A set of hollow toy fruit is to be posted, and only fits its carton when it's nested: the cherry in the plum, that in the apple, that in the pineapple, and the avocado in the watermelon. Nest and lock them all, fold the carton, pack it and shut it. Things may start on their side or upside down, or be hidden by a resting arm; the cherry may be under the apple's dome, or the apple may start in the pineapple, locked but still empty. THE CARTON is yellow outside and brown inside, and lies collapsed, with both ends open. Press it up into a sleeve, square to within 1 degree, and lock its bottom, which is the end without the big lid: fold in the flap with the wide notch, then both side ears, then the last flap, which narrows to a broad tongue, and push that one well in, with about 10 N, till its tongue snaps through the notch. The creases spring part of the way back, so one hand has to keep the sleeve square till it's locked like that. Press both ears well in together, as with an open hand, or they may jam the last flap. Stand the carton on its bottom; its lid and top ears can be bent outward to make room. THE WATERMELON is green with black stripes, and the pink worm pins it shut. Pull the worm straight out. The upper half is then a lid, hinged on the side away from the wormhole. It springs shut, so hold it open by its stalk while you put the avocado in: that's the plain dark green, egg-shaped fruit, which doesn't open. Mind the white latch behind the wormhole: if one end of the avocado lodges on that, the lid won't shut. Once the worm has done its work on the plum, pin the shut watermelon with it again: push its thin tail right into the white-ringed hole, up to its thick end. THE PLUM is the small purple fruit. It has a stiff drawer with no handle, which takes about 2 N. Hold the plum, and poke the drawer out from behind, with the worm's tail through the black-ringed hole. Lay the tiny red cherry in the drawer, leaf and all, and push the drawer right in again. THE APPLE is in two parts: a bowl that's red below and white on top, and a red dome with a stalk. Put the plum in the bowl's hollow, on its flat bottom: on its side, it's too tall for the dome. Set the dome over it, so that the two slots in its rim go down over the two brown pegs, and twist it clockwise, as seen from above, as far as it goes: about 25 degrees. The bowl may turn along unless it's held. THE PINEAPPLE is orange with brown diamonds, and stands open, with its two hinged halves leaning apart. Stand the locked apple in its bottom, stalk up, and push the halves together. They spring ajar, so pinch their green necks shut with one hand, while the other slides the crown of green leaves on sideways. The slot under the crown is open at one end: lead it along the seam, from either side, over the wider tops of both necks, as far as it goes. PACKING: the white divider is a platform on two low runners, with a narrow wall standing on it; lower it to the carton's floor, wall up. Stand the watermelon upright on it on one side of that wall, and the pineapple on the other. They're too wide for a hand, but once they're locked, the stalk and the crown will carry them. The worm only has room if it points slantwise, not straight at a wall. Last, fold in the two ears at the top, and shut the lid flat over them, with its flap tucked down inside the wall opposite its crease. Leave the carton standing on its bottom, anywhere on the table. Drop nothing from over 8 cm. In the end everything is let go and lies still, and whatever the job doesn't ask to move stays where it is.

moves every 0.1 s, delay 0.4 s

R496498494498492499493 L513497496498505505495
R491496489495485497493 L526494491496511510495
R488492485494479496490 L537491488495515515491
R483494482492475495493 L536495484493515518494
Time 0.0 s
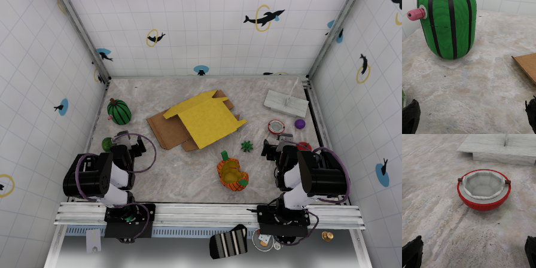C559 R581724374505541591599507492092 L415718376481534592597494522092

R480501479489472495490 L533505482489514521492
R478502480488471496493 L530510480488513522494
R477499480489470496489 L528510481489513523491
R476497479489470497493 L528506484491512524494
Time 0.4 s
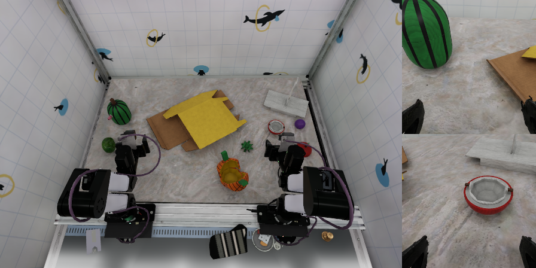C559 R581720372498540591600505500083 L423714375490531595599499511085

R477495478490470497490 L528503487494512524492
R477493477491470497493 L529497490497512523495
R478491476492470497489 L528493492501512522492
R477490475493470497493 L528490493504512521494
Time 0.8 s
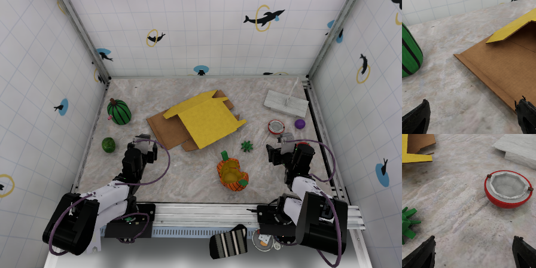C559 R577718366478549584597501525068 L438713369505536593597519488073

R478489476493471498490 L529490494506512520492
R479490475492471498493 L530490495506513520495
R483493479494479500500 L531491496507513520492
R487495484496486502500 L533489498509513518494
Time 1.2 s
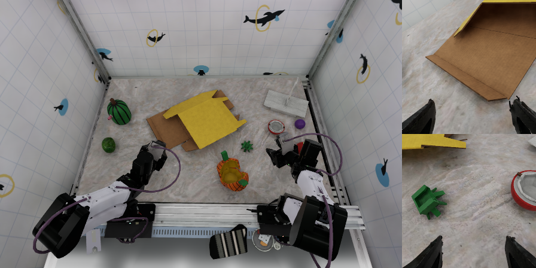C559 R573716362461557572588499548054 L450716363514543589587538469064

R490497487498492503500 L535489498510513517492
R493495493499495503500 L537487499511513515495
R495494496500497503500 L527482504510508508500
R496493498500498504500 L526481505510507506494
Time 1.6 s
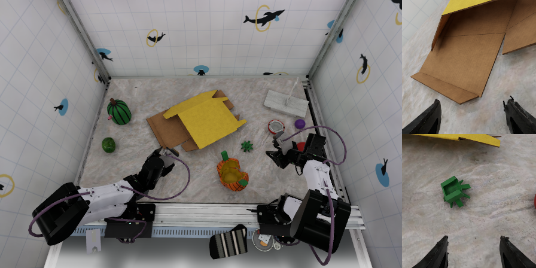C559 R570713358449563558574498567046 L460719358521546586569555454054

R497493499500499503500 L525483504509507506494
R498494500 L527487502508508507500
R498497500 L521486503507506504500
L518486504507504503495
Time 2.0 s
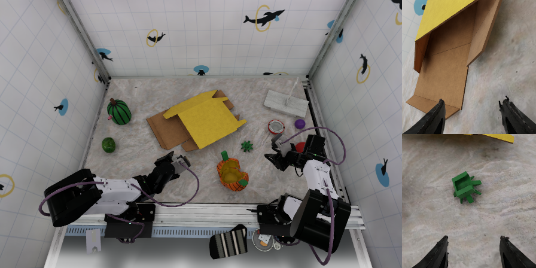C559 R568714355446564555571500570046 L469721354527547584549568446047

L517486504507503502495
L518487504506503502500
L516487504506503501500
L515486505506503501500
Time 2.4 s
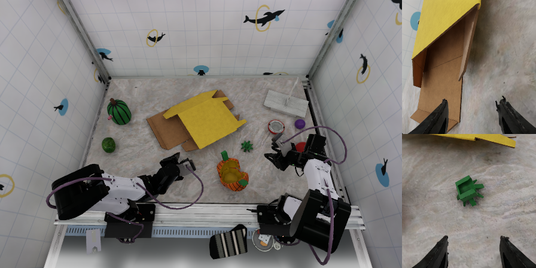C559 R568713355444563554571501571046 L475721353530547583538574444042

L515487504505503501500
L516488504505503501500
L515488504505502500500
L511489504504501499500
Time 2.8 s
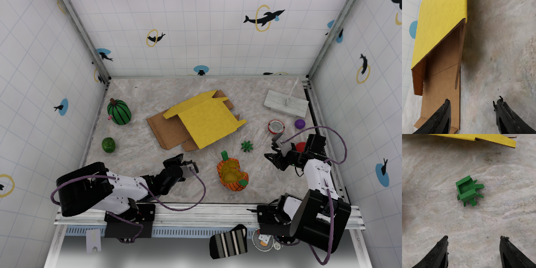C559 R568712355444562554571502571046 L478722352532547582531577444039

L509487505504499498500
L508486506504499497500
L508486506504499497500
L507488506504498497500
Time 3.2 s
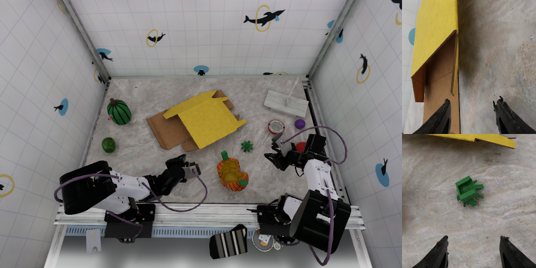C559 R568712355444562555571501571046 L480722352534548581526578443039

L506489505503498497500
L504492504502499498500
L501496502
hold
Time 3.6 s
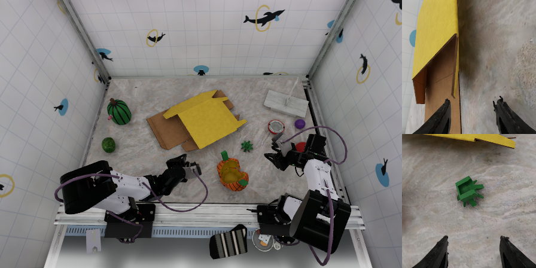C559 R568712355444562555571502571046 L481721352534547582526579444039

hold
hold
R499501504494504499500
R496502507488509498500
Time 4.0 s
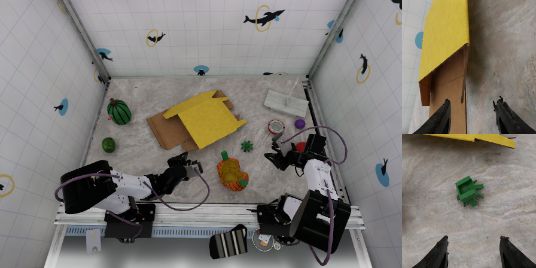C559 R568712355444562555571502570046 L482719353534545583527580446039

R495502510482513497500
R497504511479517496500
R500506511477520496500
R501511508474522496500
R501513506472523496500
R502513505472522495500
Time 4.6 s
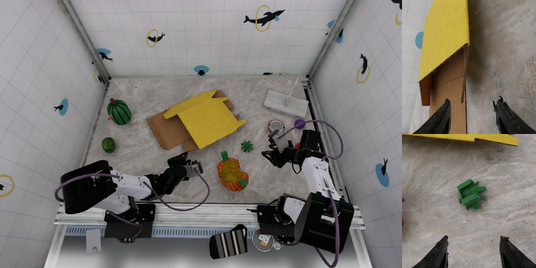C559 R565712357446567552573506568046 L482719353534545583527580446039

R502513504473522495505
R502513502473522494505
R501513501473521494500
R501512501473521494500
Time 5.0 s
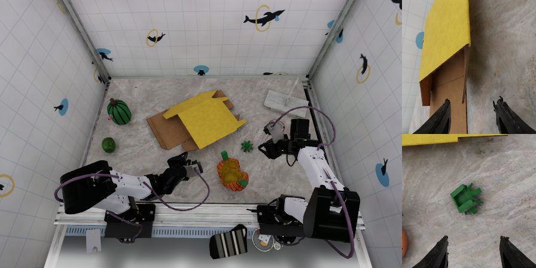C559 R562711362457579544583517552046 L482719353534544583528580446039

R501512500473520494500
R500513498472520493500
R500513497472519493500
R500512496472519493500
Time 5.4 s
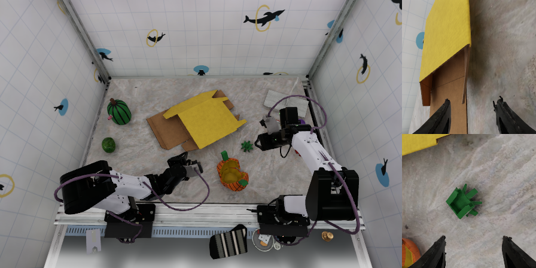C559 R560712366465588532591524532051 L482719353534544583528580446039

R501512494471519493505
R500511493471518492505
R499511491470518492500
R499511490470517492500
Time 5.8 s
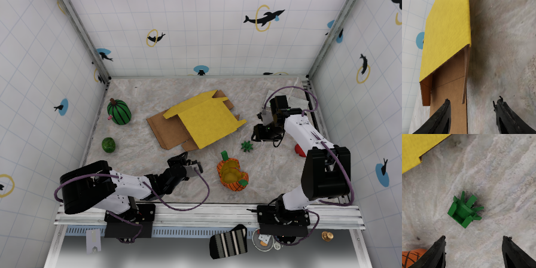C559 R558712371471594518596527511051 L482718353534544583528580446039

R500511488470517492500
R500511487469517492500
R500510486470516493500
R499508484471514493500
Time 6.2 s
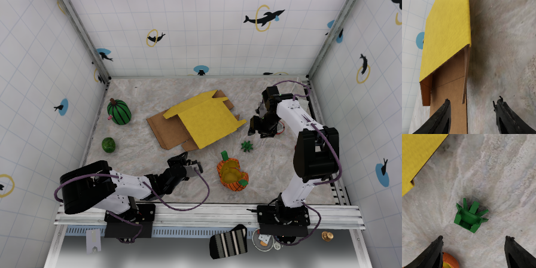C559 R555713375475597502596525489055 L482718353534544583528580446039

R500507482473512494500
R498506481474511495500
R497506481474511495500
R496506482473510496500
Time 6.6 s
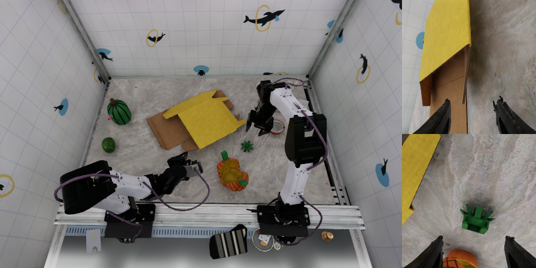C559 R554714379477596486593518469055 L482718353534544583528580446039

R498506480477507496500
R499505477481504497500
R501503475484502497500
R501503478487501498500
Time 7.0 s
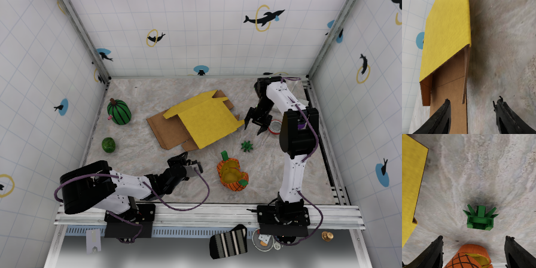C559 R553715381477594475589510456055 L482718353534544583528580446039

R501504480488500498500
R501504481489499498500
R501504483489499498500
R501504486491499499500
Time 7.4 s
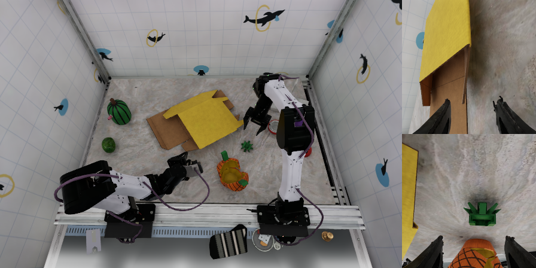C559 R552715381476592469587506451055 L482718353534544583528580446039

R501502491495500499500
R501499495
R501498496
R501498497
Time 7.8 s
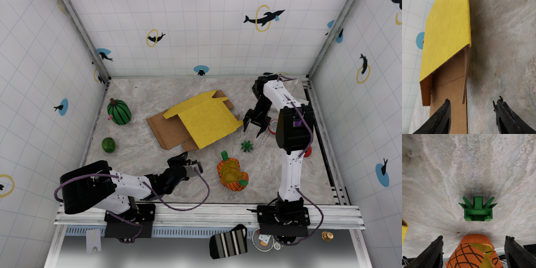C559 R552716378477590463587502451055 L482718353534544583528580446039

R501498497
R501498497
R501498497
R501499497
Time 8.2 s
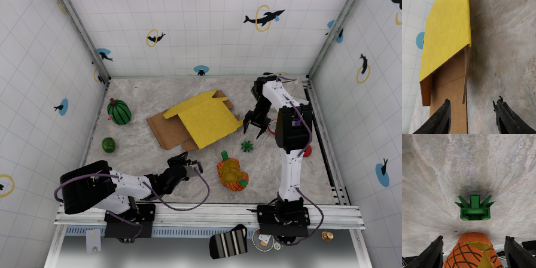C559 R552716377477589461587500451055 L482718353534544583528580446039

R501498498
R501498499
R501497500
R500497500
R501497500
R501497500
R499503500501500500500
R497509501503500500500
R496514499503499501500
R494517502505499501500
R492519507508499501500
R491520510509499502500
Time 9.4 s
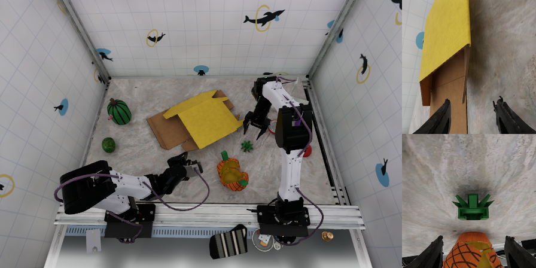C559 R552717375478588459587499451055 L482719353534544583528580446039

R491520512510499502500
R491521513510499502500
R492520509509499502500
R492519506507499502500
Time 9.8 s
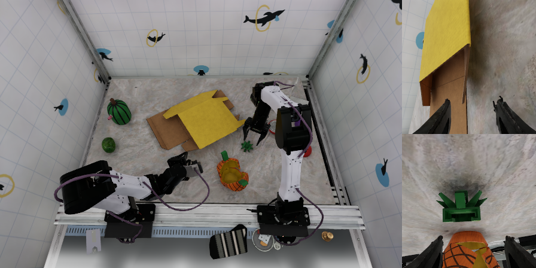C559 R552721370479586454587495451055 L482719353534544583528580446039

R493514509508500502500
R494510514509500502500
R494510517509500502495
R494510518509500502495
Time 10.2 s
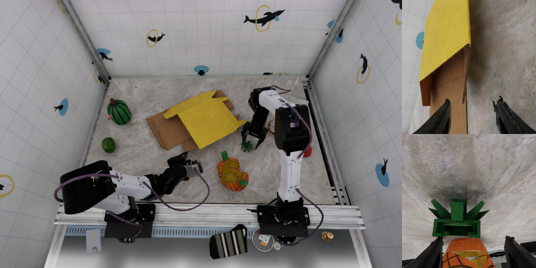C559 R551725368480586454588495452055 L482719353534544583528580446039

R495510517508500502490
R495510517508500501490
R496509516508499501490
R498509515507499500494
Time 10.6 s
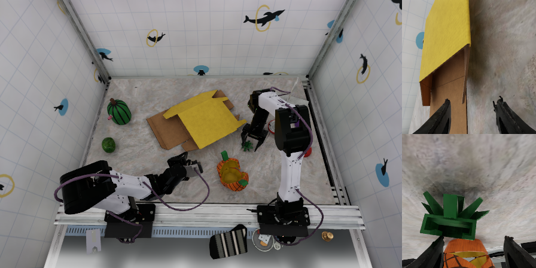C559 R551726365479586453588495452053 L482719353534544583528580446039

R499508514507499500500
R500508513506500500500
R500508512505500500500
R501507509504500499500
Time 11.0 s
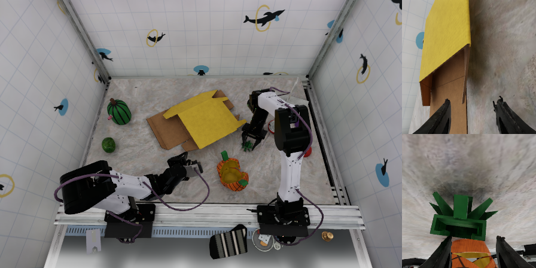C559 R549726366478586454588497452039 L482719353534544583528580446039

R501507508503499499495
R502507508503499499495
R503507507503499498490
R504507507503499498490
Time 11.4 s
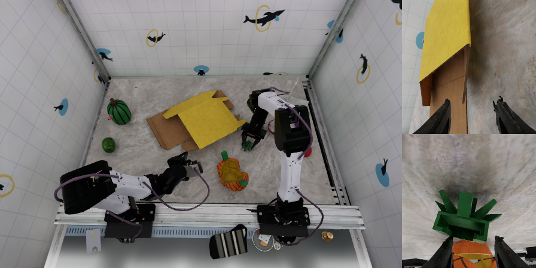C559 R549726367477587456588499452037 L482719353534544583528580446039

R505507506502499497490
R505508505502499497493
R505508505502499497495
R505509505
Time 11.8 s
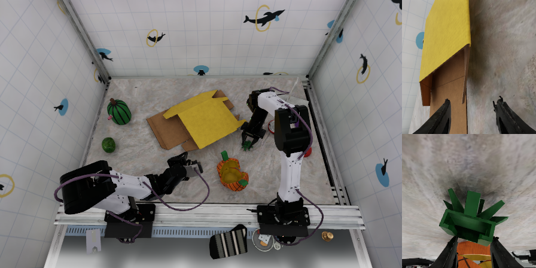C559 R548726368475587458587501451029 L482719353534544583528580446039

R505509505
R504509505
R505507499498499497495
R507505494496499497505
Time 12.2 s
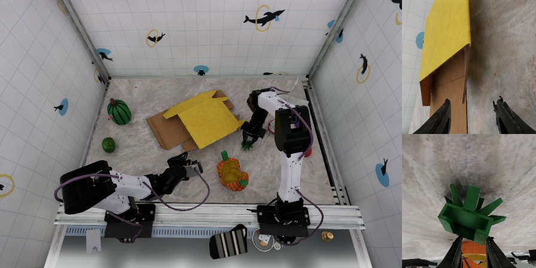C559 R548726368476588458588501452021 L482719353534544583528580446039

R507495499498499496500
R508486504500500495505
R510478504502500495500
R512472500503501495505
R518475490506503490500
R524477485509506485505
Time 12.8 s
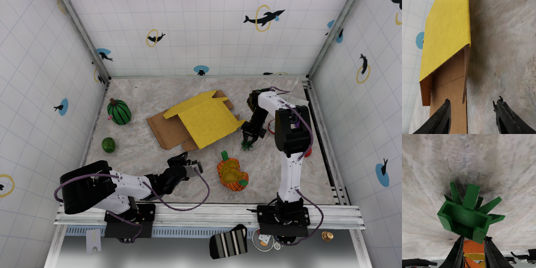C559 R548725369477588459588501452017 L482719353534544583528580446039

R530485480511508481505
R533493482513509479500
R534499485514509478505
R534501487515509477500
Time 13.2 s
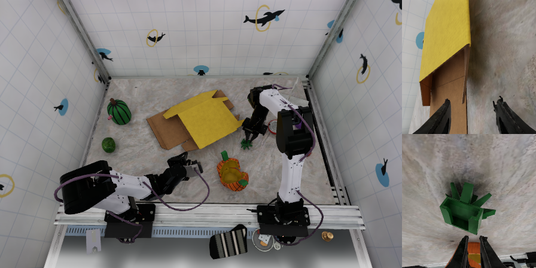C559 R551721371481592466587500451010 L482719353534544583528580446039

R535500490516509477505
R535500490517509476505
R536499491517510476500
R536498491517510476505
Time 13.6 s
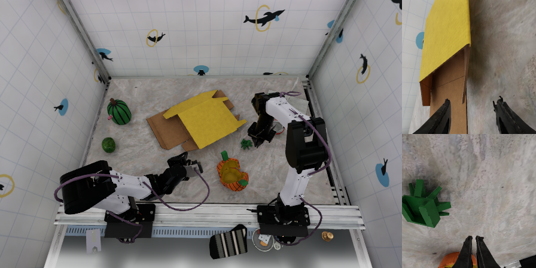C559 R558719365494597477582492444004 L482719353534544583528580446039

R537497491518510476500
R537497491518510475500
R538496491518509475500
R538496492518510475500
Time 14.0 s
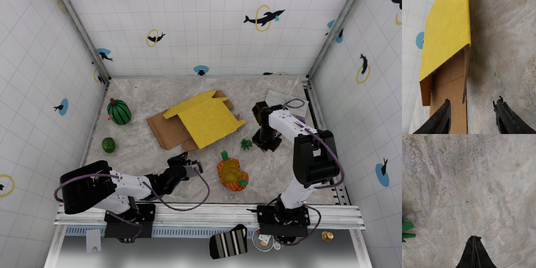C559 R568721359516599494574484434000 L482719353534544583528580446039

R538495492519510475500
R538494492519510475500
R538492492519510475500
R538491492520510474500
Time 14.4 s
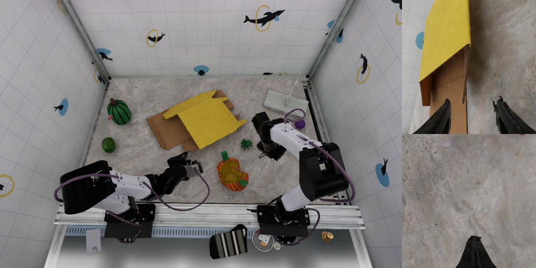C559 R577722354536593507564481425000 L482719353534544583528580446039

R537491491520509474500
R537490490520509474500
R536489491520509474500
R536488492521509474500
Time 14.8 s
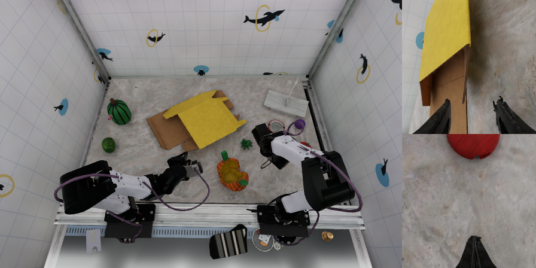C559 R586724350555582517552481417000 L482719353534544583528580446039

R535488492521509473500
R533488491519509474500
R525488495514507479500
R522489496514506481500
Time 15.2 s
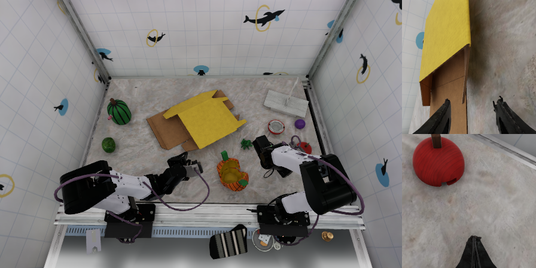C559 R596725345573565523541485410000 L482719353534544583528580446039

R521490496513505482500
R520493494511505483500
R516492496508504486500
R511493499506503489500
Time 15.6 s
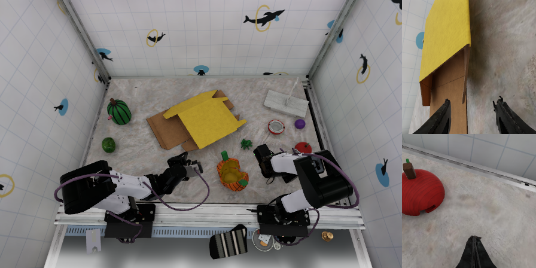C559 R603725342584548526533492406000 L482719353534544583528580446039

R508496498502502491500
R507499496499502492500
R507501495498501492500
R507501494498501493500
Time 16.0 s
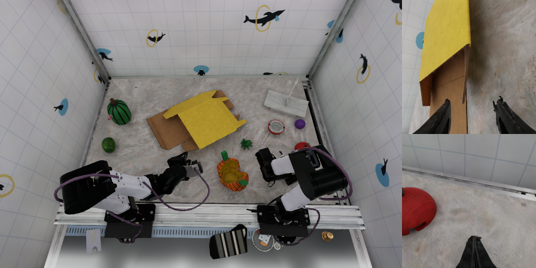C559 R607726341590535527528501404000 L482719353534544583527580446039

R507498494498501493500
R506495496497501493500
R506494496496501493500
R506494495495501493500
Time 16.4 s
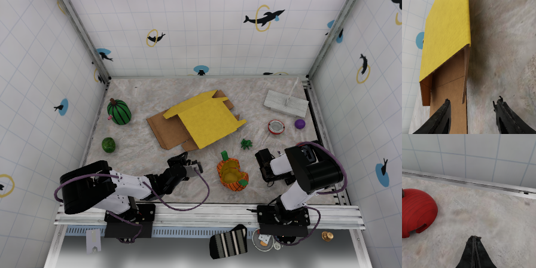C559 R608727342590533527528503404000 L482719353534544583527580446039

R506494495495501493500
R506494495495501493500
R505494495495501494500
R504496496496500495500
